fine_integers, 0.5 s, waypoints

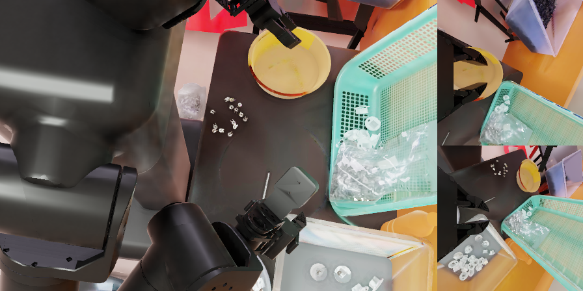R 293 -142 196, 40 40 -82, 78 -62 7, 23. L 277 296 115, 67 -2 -74, 26 -93 26, 47. Camera 178 -295 990, -4 32 -95, 99 13 0
29254,-14157,19565,-25331,-12548,-8371,2253,27658,29553,11467,27532,5156,10543,4661

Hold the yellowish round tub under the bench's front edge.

26890,-7999,14193,-24053,-16474,-5376,2178,21354,33816,9420,27129,8599,8199,4577
